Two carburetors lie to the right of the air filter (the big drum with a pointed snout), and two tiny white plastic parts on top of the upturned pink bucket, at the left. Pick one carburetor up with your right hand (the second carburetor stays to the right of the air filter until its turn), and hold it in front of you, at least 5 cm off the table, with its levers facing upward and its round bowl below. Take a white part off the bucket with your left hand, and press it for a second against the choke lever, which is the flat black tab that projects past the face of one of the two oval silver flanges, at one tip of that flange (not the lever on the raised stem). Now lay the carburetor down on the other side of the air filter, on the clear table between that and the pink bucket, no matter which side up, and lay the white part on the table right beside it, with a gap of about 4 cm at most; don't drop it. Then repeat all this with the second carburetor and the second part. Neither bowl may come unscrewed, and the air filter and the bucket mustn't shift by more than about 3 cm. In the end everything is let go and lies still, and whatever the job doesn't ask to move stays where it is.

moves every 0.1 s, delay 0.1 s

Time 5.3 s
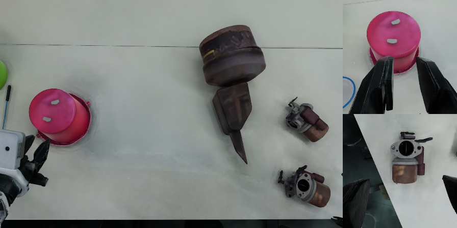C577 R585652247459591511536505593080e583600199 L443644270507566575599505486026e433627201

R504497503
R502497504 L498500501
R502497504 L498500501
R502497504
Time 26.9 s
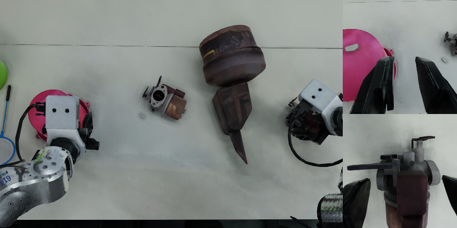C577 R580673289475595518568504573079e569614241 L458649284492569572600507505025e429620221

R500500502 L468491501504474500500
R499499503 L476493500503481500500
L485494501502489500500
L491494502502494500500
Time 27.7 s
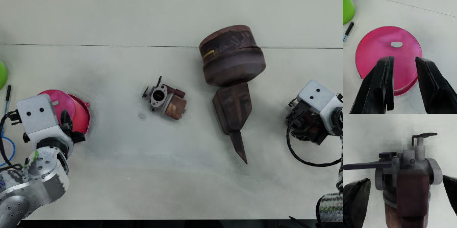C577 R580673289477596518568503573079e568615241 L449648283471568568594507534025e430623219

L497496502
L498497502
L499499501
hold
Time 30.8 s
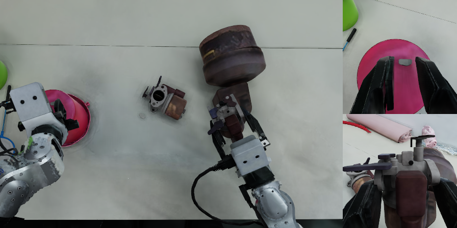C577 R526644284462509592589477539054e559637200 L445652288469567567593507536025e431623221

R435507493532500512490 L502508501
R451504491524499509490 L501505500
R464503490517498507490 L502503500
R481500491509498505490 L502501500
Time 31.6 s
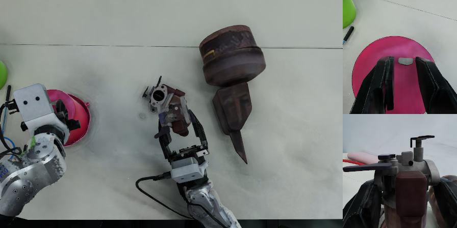C577 R508649283465475590592474528054e543643208 L445653289469567567593506536025e431624221

R495493496502498503490
R496493496502498503490
R497495498
R499498499
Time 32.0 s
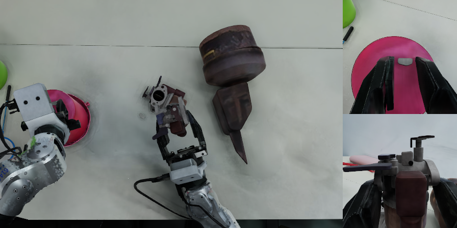C577 R506647283464472589592475530054e543643208 L445653289469567568593506536025e431624221

hold
hold
hold
L500500499500501500475
L500500500500501500475
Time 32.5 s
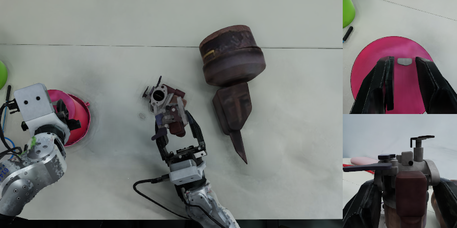C577 R506646282464472589592476530054e543643208 L446653289471567568594505535014e431624221

L498500499500500501486
L498500499499499501486
L498500499499499501486
hold
hold
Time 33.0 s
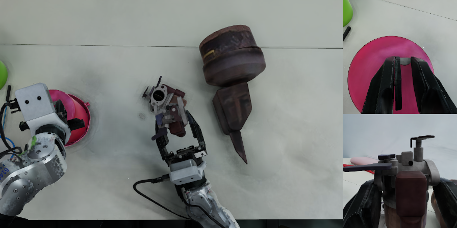C577 R506646282464472589592476530054e543643208 L446653289471567568594506535014e431624221

L499489499500503501490
L500478499499507501490
L510463494499519501490
L520454490499529500490
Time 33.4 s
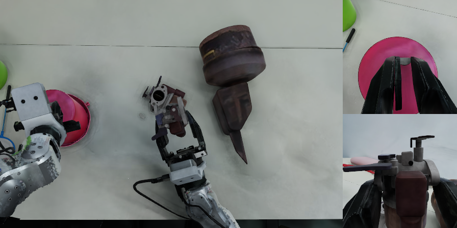C577 R506647282464472589592476530054e543643208 L444648288473568568596511528014e428618221

L530459483498537500490
L536468478497538499490
L537475475497539499490
L536477474497539499490
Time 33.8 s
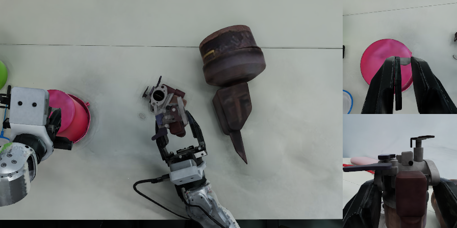C577 R506647282464472589592476530054e543643208 L453637281503572569598512483014e422606219

L535478474498538500490
L533478475498538501490
L534480475498538502490
L533482477498537502490
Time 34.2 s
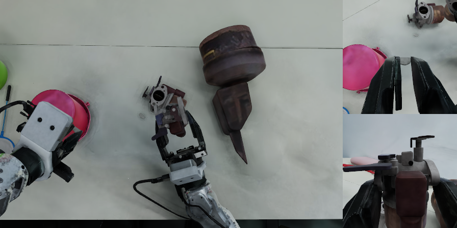C577 R506647282464472589592476530054e543643208 L465630273533575557579511440014e422599220

L538487481497537502490
L541493485495536503490
L542502494493532503490
L540512499490527503490
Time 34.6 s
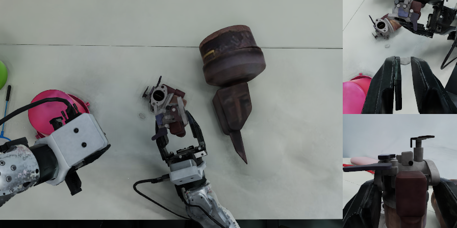C577 R506647282464472589592476530054e543643208 L479624269552575541548514413014e424596228

L527513504492517504490
L517509506495511504490
L507504505498504502490
L504500504
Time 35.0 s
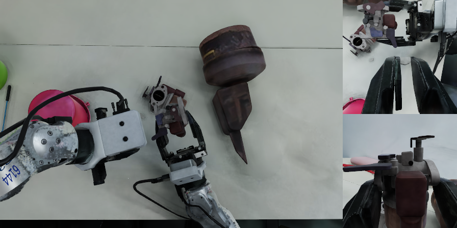C577 R506647282464472589592476530054e543643208 L490628270556580522526508404014e431598241

L501498503
L502497503
L502496503
L502496503
L502496503
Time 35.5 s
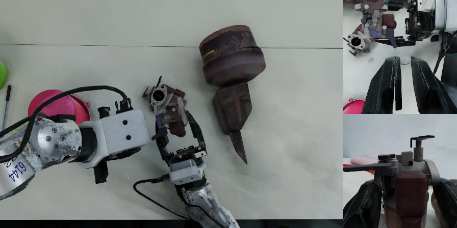C577 R506647282464472589592476530054e543643208 L490628270555581521526508404014e431599242

L502497502
L502497502
L501498501
hold
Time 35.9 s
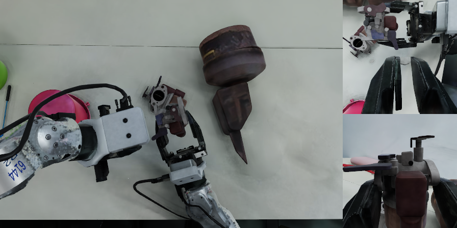C577 R506647282464472589592476530054e543643208 L490627271556580522526508404014e432599242

hold
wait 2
L505507504
L510513508
L514525510
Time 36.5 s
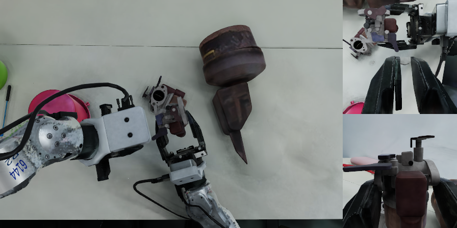C577 R506647282464472589592476530054e543643208 L492629271557579520525507403014e433600243

L514531512
L510529508
L505523506
L502516503
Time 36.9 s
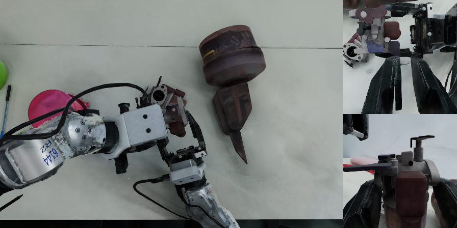C577 R506647282464472589592476530054e543643208 L496638274557580521525507404014e436605246

L503512502
L502507501
L501504500
L500502500
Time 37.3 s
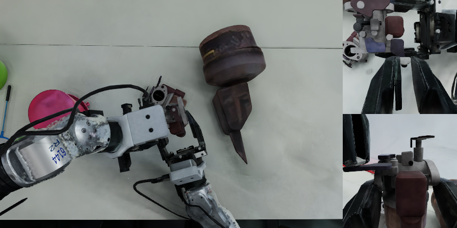C577 R506647282464472589592476530054e543643208 L497641275556580521526507404014e436607245

hold
hold
L500502499
hold
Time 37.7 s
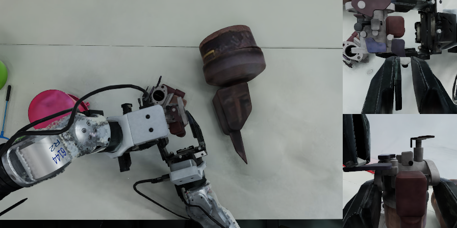C577 R506647282464472589592476530054e543643208 L497641275556580522526508404014e436607245

hold
hold
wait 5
L497492498
L493485497
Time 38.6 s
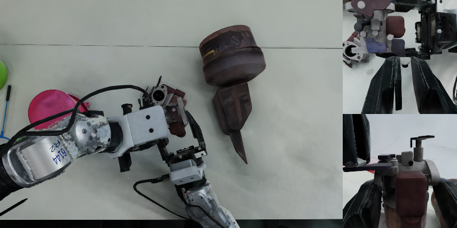C577 R506647282464472589592476530054e543643208 L497641275556580522526508404014e435606244

L478476498500497497490
L467470500501494495490
R497502498493495497490 L456477502502490493490
R494504496487489494490 L456484503504490491490
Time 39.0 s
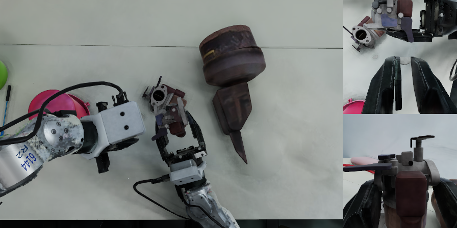C577 R506647282463473589592476531054e544643208 L486636275554580526533507406014e430601238

R491507493478481491490 L459489505505490491490
R488508492472476489490 L467485509507492491490
R486508490468473489490 L477484511507494493490
R486509488467473488490 L484486510506496494490
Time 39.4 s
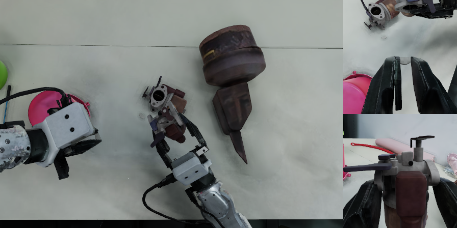C577 R503649280441501581579476557054e551641205 L470636274556576533546505411014e422595223

R488511488467474486490 L494488508505498496490e499497493
R490513487467474484490 L497491506503499497490e499501497
R493519488469477479490 L500492505
R497525488472479473490 L498495503
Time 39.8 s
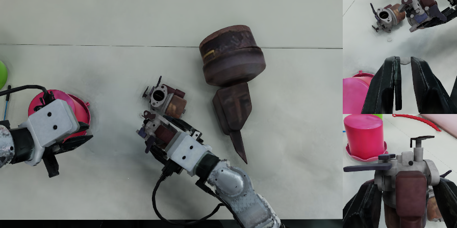C577 R498652277422542547549493587054e558637218 L468633275559572537548506413014e422593220

R501529489477483469490 L498497502
R504532489481486467490 L498497502
R507533492484490467490 L498498502
R508531494487491469490 L499499501
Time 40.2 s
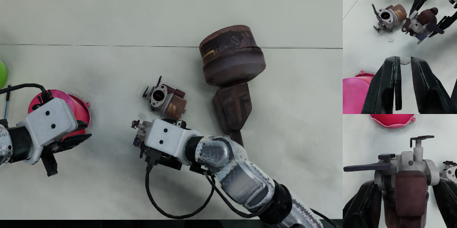C577 R496658274434572522529498596054e556632235 L467633275558572538549506413014e422593220

R507528497489493473490
R508526499491494475490
R508523503494498480490
R507521505497500484490
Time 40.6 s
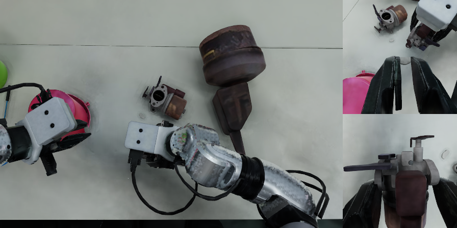C577 R495666271457590504516503599054e549625246 L467632276559572538549506413014e422592220

R507518507499502488490
R506514509500502490490
R505507511501503494490
R504501511501503497490
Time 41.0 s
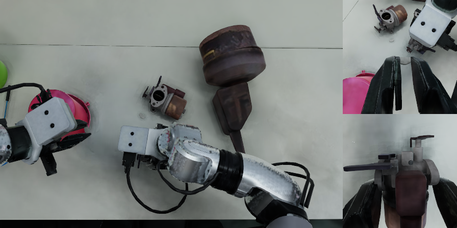C577 R495673270470595499513505599054e544624249 L467632276558572538549506413014e422592220

R505500510502504498490
R505500509502504498490
R506500509502504498490
R505500509502504498490
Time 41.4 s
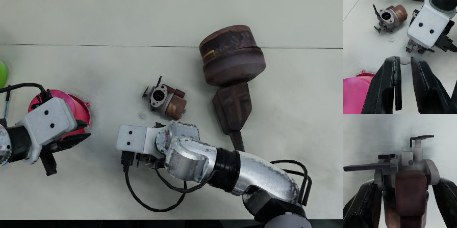C577 R495673270470595499513505599054e543624249 L467633276558572538549506413014e422592220

R505500509502504499490
R506500509502504499490
R506500509502504499490
R505500509502504499490
R505500509502504499490
R505500508502504499490
R505500507501503499490
R504500505
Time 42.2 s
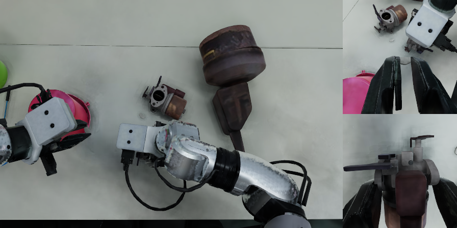C577 R495673272470595501514503599054e543624249 L467633276558572538549506413014e422592220

R503500502
R503500502
R502500502
hold
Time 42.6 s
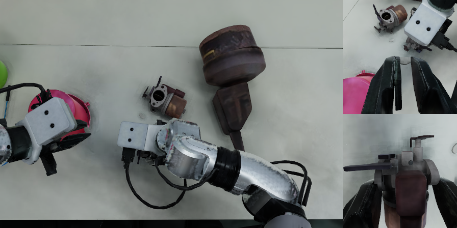C577 R496673272470595501515504599054e543624249 L467633276558572538549506413014e422592220

hold
hold
hold
hold
R500500499500500500527
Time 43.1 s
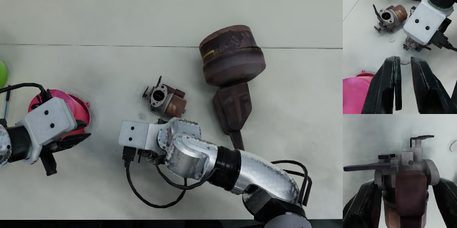C577 R496673273471596502516503599054e543624249 L467633276558572538549506413014e422592220

R500500499500500500527
R499500499500500500522
R494499496
R495499496
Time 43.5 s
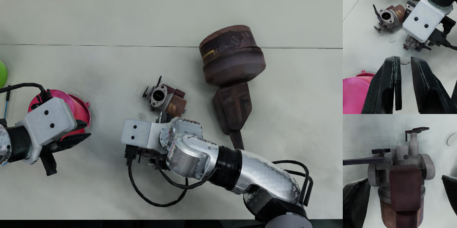C577 R498673273472596503517502598079e543624249 L467633276558572538549506413014e422592220

R497499497
R498499498
R498500498
hold
